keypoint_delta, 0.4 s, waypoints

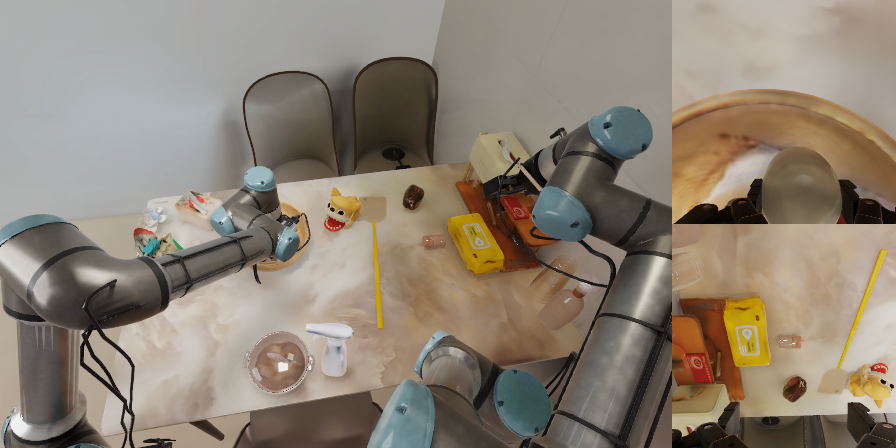R 372 589 557, -8 88 46, -99 -1 -14, 88. L -188 954 664, 0 100 0, -58 0 -81, 62. Camera 1020, 0 78 62, 100 0 0

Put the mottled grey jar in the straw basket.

L501503500492500491504501508
